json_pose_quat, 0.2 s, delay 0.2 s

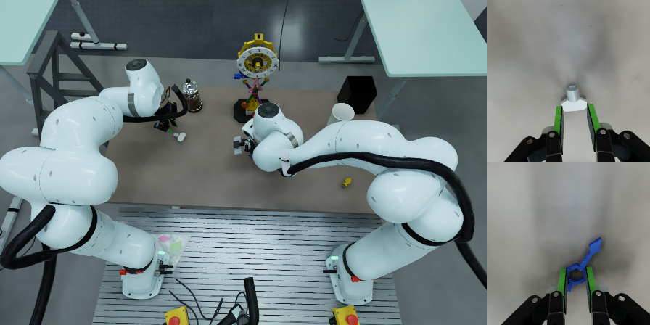R 390 -47 13, 1 0 -100, 99 14 1, 26. L 497 336 71, -3 -12 -99, 93 -37 1, 33. Camera -143 27 1050, 44 0 -90, 3 -100 1
{"right": {"position": [0.390, -0.047, 0.013], "rotation": [0.003, 0.654, 0.756, 0.001], "gripper": 0.026}, "left": {"position": [0.497, 0.336, 0.071], "rotation": [0.039, 0.827, 0.559, -0.045], "gripper": 0.033}}

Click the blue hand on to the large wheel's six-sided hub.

{"right": {"position": [0.391, -0.046, 0.027], "rotation": [0.004, 0.654, 0.756, 0.002], "gripper": 0.000}, "left": {"position": [0.497, 0.335, 0.070], "rotation": [0.040, 0.827, 0.559, -0.045], "gripper": 0.034}}
